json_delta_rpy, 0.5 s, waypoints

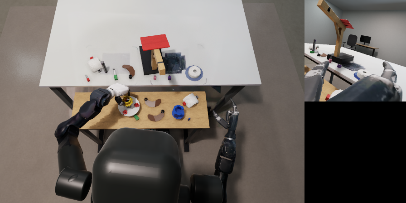R 383 -374 146, 77 62 15, 59 -78 21, 93, tips 0 64 170, 7 166 173, -6 102 117, -26 105 118, -44 107 116. L 433 118 57, -10 -24 -97, 91 -41 0, 41, tips -6 74 182, -5 137 186, 9 98 122, 27 101 123, 45 104 119. Camera 12 -37 1085, 37 1 -93, 4 -100 0

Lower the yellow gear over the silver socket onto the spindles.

{"right": {"position": {"x": 0.0, "y": 0.1, "z": -0.1}, "rotation": {"roll": 0.0, "pitch": -0.1, "yaw": 0.0}}, "left": {"position": {"x": 0.6, "y": -0.3, "z": -7.6}, "rotation": {"roll": -0.5, "pitch": 0.4, "yaw": 0.2}, "grip": 0.00, "thumb": {"thumb_x": 0.0, "thumb_y": -0.1, "thumb_z": 0.0}}}
